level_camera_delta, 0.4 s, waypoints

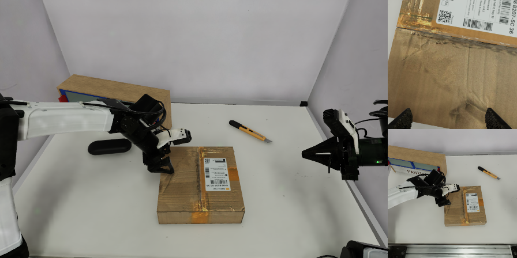R 269 404 367, -84 43 32, -36 -1 -93, 0. L -66 569 481, 50 86 10, 20 0 -98, 79. Camera 678, 1 67 74, 100 -2 0

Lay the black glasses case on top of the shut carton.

L363493578491510505511
